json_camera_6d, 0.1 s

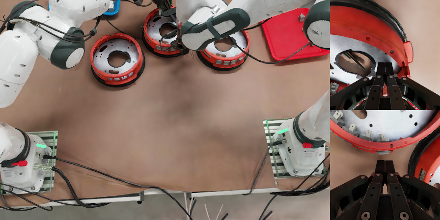R 83 -249 1176, 0 34 94, 89 -43 15, 0. L 31 -417 1255, 40 39 83, 26 -92 30, 0. Camera 1085, 0 -34 -94
{"right": {"position": [0.083, -0.249, 1.176], "rotation": [-0.460, -0.836, 0.300, 0.888, -0.434, 0.152], "gripper": 0.000}, "left": {"position": [0.031, -0.417, 1.255], "rotation": [-0.879, -0.098, 0.467, 0.264, -0.916, 0.303], "gripper": 0.000}}

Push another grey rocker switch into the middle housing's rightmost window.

{"right": {"position": [0.075, -0.258, 1.182], "rotation": [-0.462, -0.833, 0.303, 0.887, -0.436, 0.154], "gripper": 0.000}, "left": {"position": [0.024, -0.399, 1.278], "rotation": [-0.879, -0.101, 0.465, 0.275, -0.905, 0.324], "gripper": 0.000}}
